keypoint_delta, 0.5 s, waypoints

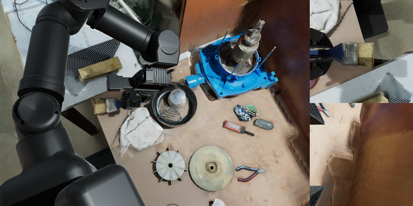R 426 881 -184, 61 58 54, 66 1 -75, 108. L -109 1009 271, -45 89 -7, -11 2 99, 23. Camera 1064, 0 97 26, 100 0 0

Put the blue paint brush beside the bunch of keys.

L506470499504501473501502519
